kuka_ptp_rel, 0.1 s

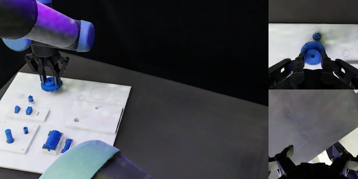R joints -204 -117 116 -89 -90 18, 328 -248 311, -1 1 -100, -67 -75 0, 85. L joints -173 -65 105 -130 -90 -3, 564 450 61, 1 0 -100, 16 -99 0, 31. Camera -317 -148 911, 71 26 -66, 34 -94 0

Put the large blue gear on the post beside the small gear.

L: GRIP(0.0)
